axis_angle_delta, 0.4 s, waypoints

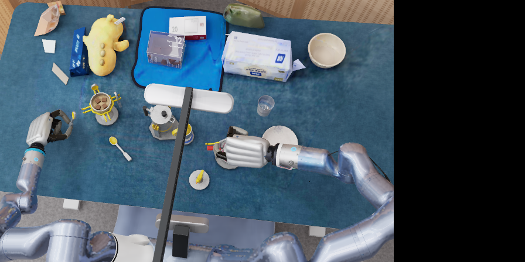R 318 -116 273, 36 7 -93, -21 98 0, 101, tips -21 69 139, -27 162 136, -27 82 75, -44 82 67, -61 88 57. L 389 400 61, 45 -87 -22, 89 45 3, 12, tips 28 97 107, 58 116 132, 54 83 87, 90 89 99, 80 91 59. Camera -82 -48 1505, 32 3 -95, 11 -99 0

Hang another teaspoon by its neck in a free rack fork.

right position: 0.0 0.0 0.0; gripper: 10.4; thumb: 0.0 0.0 0.0; index: 0.0 0.0 0.0
left position: 0.9 -0.3 0.5; rotation: -0.89 -0.17 0.42 7.2; gripper: 0.0; thumb: 0.0 0.0 0.0; middle: 0.0 0.0 0.0
